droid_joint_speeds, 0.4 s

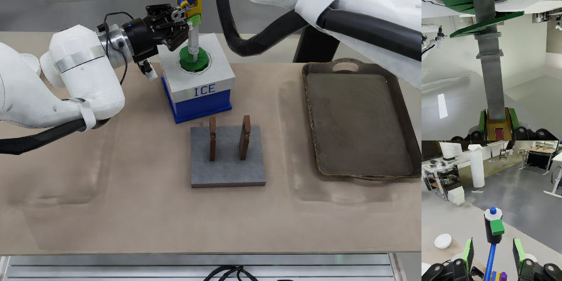R joints -4 6 39 -89 14 163 -18, 655 10 571, 72 61 -34, 65 -76 0, 56. L joints -33 14 14 -114 -128 121 -41, 657 23 294, 46 -88 7, 89 46 0, 31. Camera -13 -7 858, 51 -2 -86, -1 -100 2

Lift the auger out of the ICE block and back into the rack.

[-0.06, -0.11, 0.02, -0.08, 0.18, -0.03, -0.12, 0.34, -0.02, -0.08, -0.01, 0.00, 0.03, 0.07, -0.05, 1.00]
